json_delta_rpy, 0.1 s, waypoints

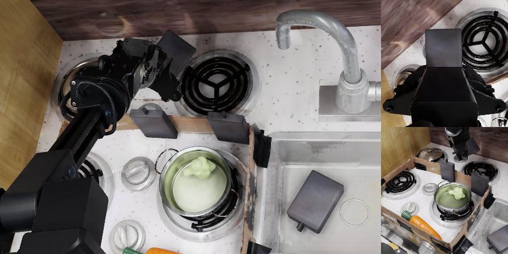R 378 62 91, 47 16 -87, -50 -76 -41, 48. Camera 9 -191 705, 41 28 -87, 9 -96 -26

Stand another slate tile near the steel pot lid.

{"arm": {"position": {"x": -2.3, "y": 15.6, "z": 11.6}, "rotation": {"roll": 6.0, "pitch": -2.6, "yaw": -7.1}, "grip": 0.77}}
